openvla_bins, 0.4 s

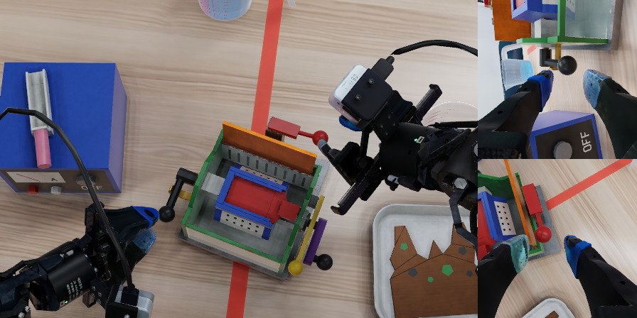R 103 -27 816, -54 -19 82, 63 -74 24, 31. L -100 74 866, 69 -40 60, -18 72 68, 28. Camera 913, 0 -33 -94

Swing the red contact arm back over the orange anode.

123 126 136 128 129 134 29 128 128 128 128 128 128 78
